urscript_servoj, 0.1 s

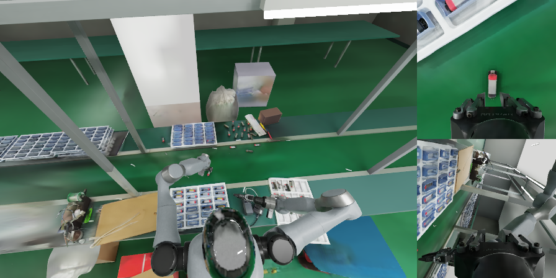R joints -137 -22 38 110 -49 -3 66, 321 -143 243, 32 95 3, -24 5 97, 32. L joints 155 83 -70 -60 40 -32 14, 636 5 22, 26 -15 -96, 47 88 -1, 28. Camera -65 42 1298, 64 -4 -77, -9 -100 -3
servoj([-2.3885, -0.3809, 0.6554, 1.9190, -0.8589, -0.0504, 1.1438]) # right
rq_move(176) # right
servoj([2.7098, 1.4552, -1.2282, -1.0415, 0.7033, -0.5535, 0.2407]) # left
rq_move(184) # left

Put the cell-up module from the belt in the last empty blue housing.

rq_move(173) # right
servoj([2.7190, 1.4619, -1.2171, -1.0316, 0.7362, -0.5497, 0.2178]) # left
rq_move(181) # left
